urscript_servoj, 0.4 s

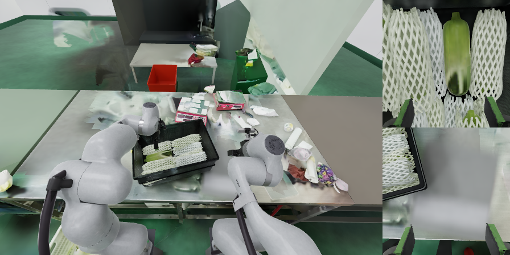R joints -2 -62 -8 -161 -3 126 -6, 352 -310 389, 46 2 -89, 1 -100 -1, 88. L joints -5 4 -4 -122 3 123 -115, 533 183 232, -4 6 -100, 97 26 -2, 87. Camera -89 -26 1099, 67 -3 -74, -3 -100 2
servoj([-0.0351, -1.0776, -0.1333, -2.8018, -0.0544, 2.1961, -0.1077]) # right
rq_move(0) # right
servoj([-0.0843, 0.0639, -0.0735, -2.1256, 0.0574, 2.1450, -2.0108]) # left
rq_move(2) # left

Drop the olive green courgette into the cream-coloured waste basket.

servoj([-0.0857, 0.1199, -0.0688, -2.0459, 0.1079, 2.1268, -2.0264]) # left
rq_move(3) # left
